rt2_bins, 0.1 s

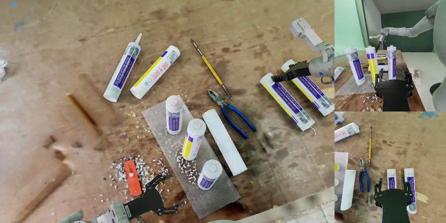R 517 -406 120, 41 24 -88, 36 -93 -9, 70. L 241 17 148, 19 -98 8, -98 -19 0, 70. Camera 125 61 1048, 35 -8 -93, -23 -97 0

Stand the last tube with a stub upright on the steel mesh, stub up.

1 128 128 128 128 128 128 1 128 128 128 128 128 128 0
